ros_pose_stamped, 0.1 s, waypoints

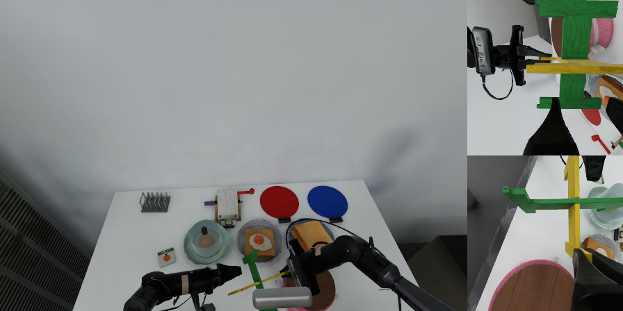R 160 -86 200, 6 61 -79, 92 27 28, 6. L 164 64 206, 22 -94 -27, 19 32 -93, 58. Camera -101 59 959, 70 -2 -71, -5 -100 -2
right_pose: {position: {x: 0.1601, y: -0.0856, z: 0.2001}, orientation: {x: -0.533, y: -0.781, z: -0.285, w: 0.158}}
right_gripper: {position: 0.0057}
left_pose: {position: {x: 0.1636, y: 0.0641, z: 0.2056}, orientation: {x: 0.011, y: 0.798, z: -0.585, w: 0.144}}
left_gripper: {position: 0.0581}

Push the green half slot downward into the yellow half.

right_pose: {position: {x: 0.1607, y: -0.0854, z: 0.2001}, orientation: {x: -0.529, y: -0.783, z: -0.286, w: 0.162}}
right_gripper: {position: 0.0000}
left_pose: {position: {x: 0.1864, y: 0.0659, z: 0.2290}, orientation: {x: -0.026, y: 0.784, z: -0.588, w: 0.196}}
left_gripper: {position: 0.0628}
